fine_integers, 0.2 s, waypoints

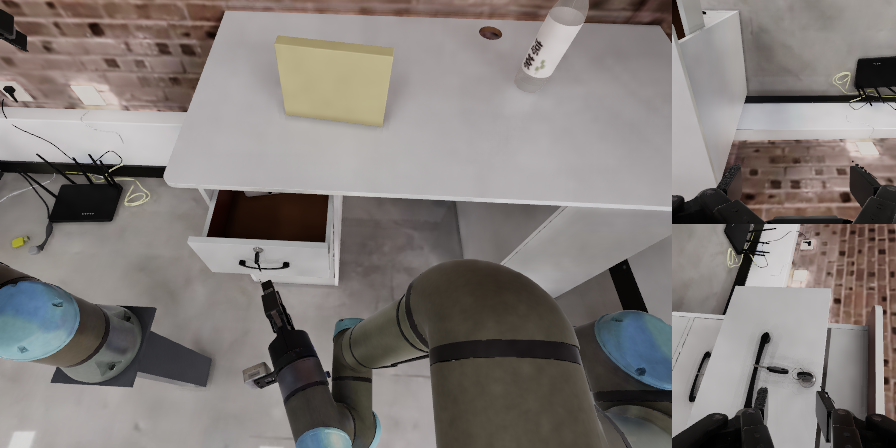R 102 126 -115, 86 43 -26, 20 18 96, 42. L 373 540 228, 48 1 -87, -2 100 1, 88. Camera -112 -15 560, 49 2 -87, 5 -100 0
10177,12578,-11467,10250,18029,13166,4181,37346,53979,22843,-175,26351,150,8760

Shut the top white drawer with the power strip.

9309,11219,-15727,10799,17407,13735,3568,37346,53978,22844,-175,26351,150,8760
